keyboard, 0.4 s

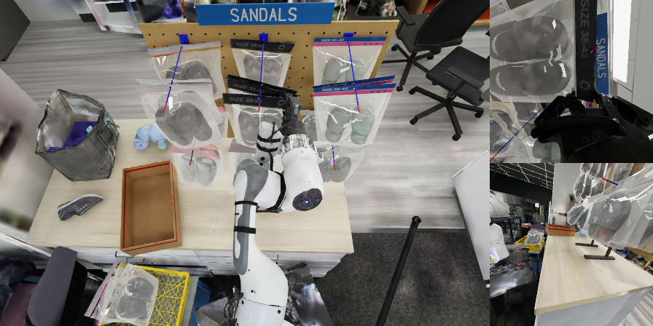R 84 670 582, -5 17 98, 14 -97 18, 45. Camera 1447, -6 87 49, 100 6 0

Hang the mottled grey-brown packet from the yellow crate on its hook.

> d2 w18 x40
